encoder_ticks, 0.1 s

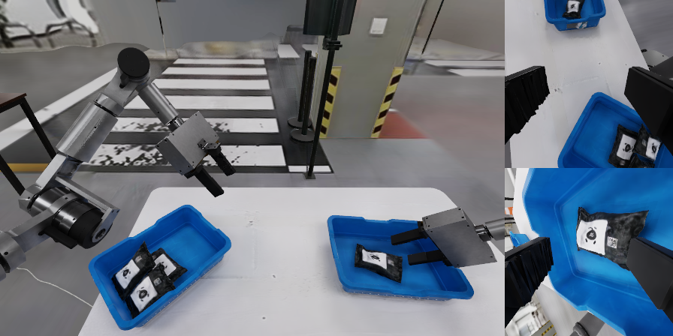R joints 117 -66 -42 -79 62 108 15, 567 -419 90, 25 64 -73, -28 -67 -68, 71. L joints -7 87 -82 -49 -61 108 50, 631 70 278, -17 -58 -80, -96 26 1, 72. Base. Camera 170 -1 651, 81 0 -59, 0 -100 1
3379,1293,1568,1146,2752,3274,2214,71,1973,3043,1112,1485,1355,3272,2622,72,0,0,2048

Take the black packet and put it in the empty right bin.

3369,1326,1599,1133,2780,3319,2232,72,1973,3043,1112,1485,1355,3272,2622,72,0,0,2048
